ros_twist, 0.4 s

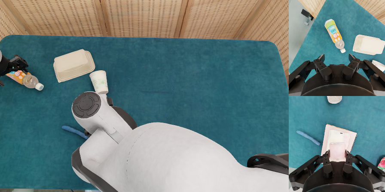R 324 102 85, 0 0 -100, 23 -97 0, 49. L 507 466 157, 7 6 -100, 58 -81 -1, 85. Camera 172 -29 865, 37 0 -93, 3 -100 1

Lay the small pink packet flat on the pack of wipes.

right_twist: {linear: {x: -0.003, y: -0.001, z: -0.028}, angular: {x: -0.02, y: 0.00, z: 0.02}}
right_gripper: {position: 0.050}
left_twist: {linear: {x: 0.080, y: 0.057, z: -0.076}, angular: {x: 0.13, y: -0.15, z: 0.58}}
left_gripper: {position: 0.085}
